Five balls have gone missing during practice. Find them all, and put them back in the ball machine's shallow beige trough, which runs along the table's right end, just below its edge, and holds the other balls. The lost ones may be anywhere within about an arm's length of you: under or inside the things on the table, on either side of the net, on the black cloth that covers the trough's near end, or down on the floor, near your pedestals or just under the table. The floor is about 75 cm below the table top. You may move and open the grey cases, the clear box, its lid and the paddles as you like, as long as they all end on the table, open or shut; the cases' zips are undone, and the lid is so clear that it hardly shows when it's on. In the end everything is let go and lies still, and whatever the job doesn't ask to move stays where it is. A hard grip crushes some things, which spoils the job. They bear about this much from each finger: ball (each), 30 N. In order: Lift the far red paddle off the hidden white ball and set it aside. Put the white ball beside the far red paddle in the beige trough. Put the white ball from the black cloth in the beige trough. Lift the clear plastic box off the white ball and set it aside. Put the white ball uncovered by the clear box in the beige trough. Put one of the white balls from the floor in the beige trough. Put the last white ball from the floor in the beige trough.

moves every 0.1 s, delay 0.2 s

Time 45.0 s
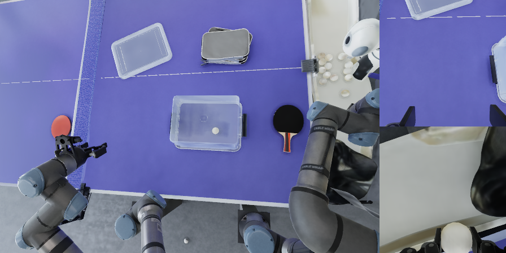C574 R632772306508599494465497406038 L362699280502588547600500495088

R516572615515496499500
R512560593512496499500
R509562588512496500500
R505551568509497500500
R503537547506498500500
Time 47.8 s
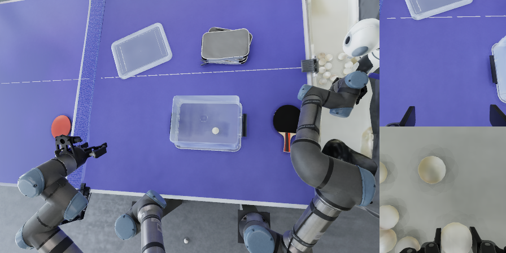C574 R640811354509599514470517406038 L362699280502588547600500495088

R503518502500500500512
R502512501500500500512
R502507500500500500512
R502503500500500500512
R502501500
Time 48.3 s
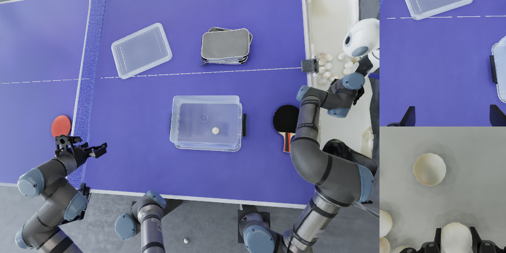C574 R640817354509599514470517406043 L362699280502588547600500495088

hold
hold
hold
hold
hold
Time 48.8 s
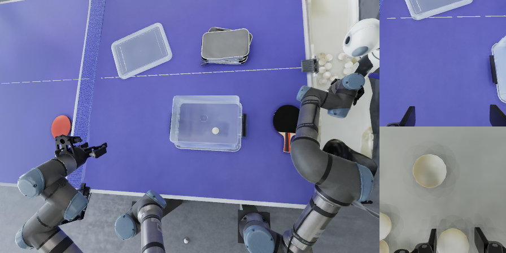C574 R641818355509598515470517406050 L362699280502588547600500495088

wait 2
R497476496
R495453493
R490437490500495500512
R485429487500491501512
R480440486501483502512
R476452486501477503512
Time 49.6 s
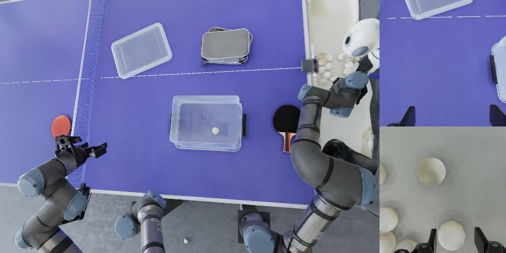C574 R640809353509599514471516406050 L362699280502588547600500495088

R473463486502472504500
R472470486503470504500
R472474486503469504500
R472475486504468504500
R471476485505468503500
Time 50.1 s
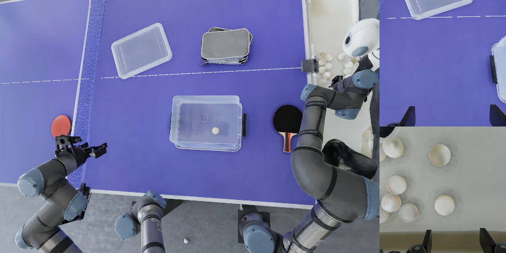C574 R633795349502599517494517402062 L362699280502588547600500495088

R471476485505468503500
R471476484506468503500
R471476485507468503500
R471476484507468503500
R471476484508468502500
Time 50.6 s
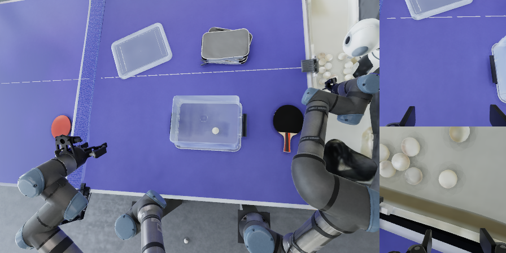C574 R624788345492597521525522406062 L362699280502588547600500495088

R478482487506476502500
R485488491504483501500
R491493494503491501500
R495496497501495500500
R498498498
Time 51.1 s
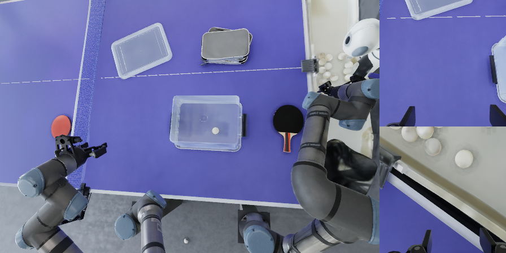C574 R617782341483596524550529418062 L362699280502588547600500495088

hold
hold
hold
hold
hold
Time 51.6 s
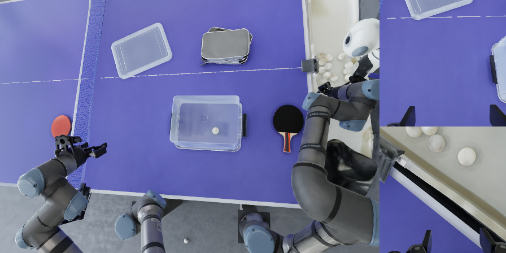C574 R616781340483596524553530420062 L362699280502588547600500495088

R492501500500498501500
R471503497501492504500
R440505493503483507500
R406506485505472512500
R374506476507463516500
R395505478506469514500
R379503468508464516500
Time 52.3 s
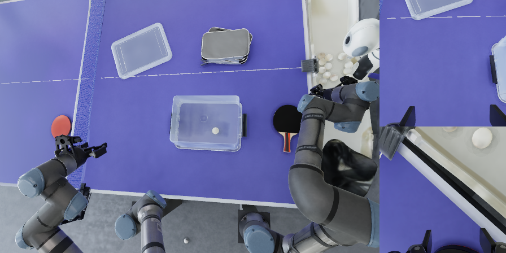C574 R604782339475594523561534428062 L362699280502588547600500495088

R370500457510461519500
R395499464509469515500
R386496454511466518500
R387494447512467519500
R387492442513467520500
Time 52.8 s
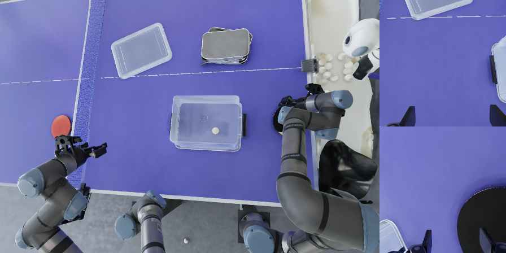C574 R567783329452586516575550458062 L362699280502588547600500495088

R398491443512470519500
R421491453510477515500
R448493468507484510500
R470496481504491506500
R484498490502495503500
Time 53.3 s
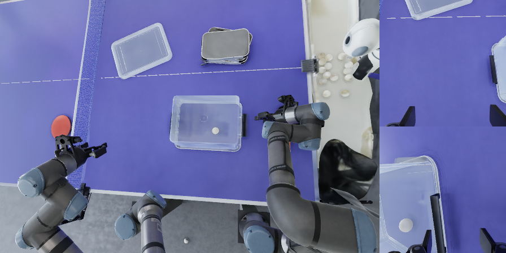C574 R537781313433574507573568488062 L362699280502588547600500495088

R492499495
R496499498
R498499499
hold
hold
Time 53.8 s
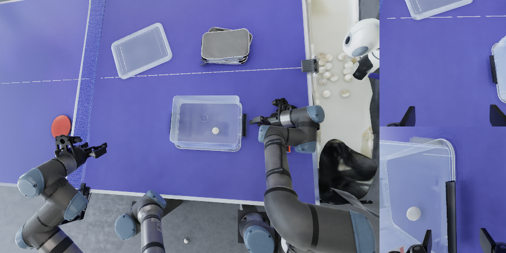C574 R531780310430571505571571494062 L362699280502588547600500495088

hold
hold
R496505501500500500480
R492509501500500500480
R488513502500500500480
R486516501
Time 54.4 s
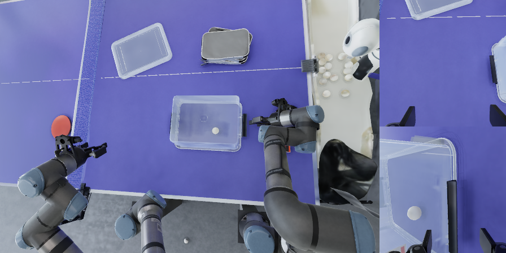C574 R530780310429571505571571495062 L362699280502588547600500495088

R485517501500500500482
R484518501500501500488
R483518501500501500488
R483519501500501500488
R482519501
